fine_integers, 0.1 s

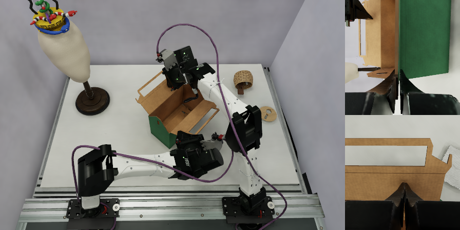R 478 5 195, 50 55 -67, 74 -67 0, 0. L 241 -44 182, 95 -5 -32, -32 -36 -88, 4. Camera -154 3 952, 53 -1 -85, -1 -100 1
47802,549,19525,-23808,-10546,-10566,0,24071,-4440,18152,-17476,12395,-12941,417

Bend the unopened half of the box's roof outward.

47065,-1589,22227,-23574,-10448,-10930,0,23776,-4433,18295,-17462,12464,-13019,2522
